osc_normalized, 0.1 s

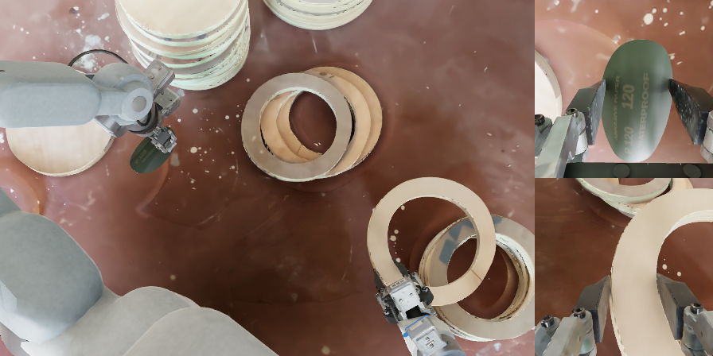R 347 -94 163, 41 63 -66, 90 -38 20, 39. L 281 410 155, 4 -1 -100, 1 -100 1, 52. Camera 116 12 1432, 18 14 -97, 60 -80 0

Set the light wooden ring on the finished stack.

[0.030, -0.111, -0.008, -0.005, -0.006, -0.028, 1.00, -0.071, 0.133, -0.030, 0.008, -0.004, 0.022, 0.73]
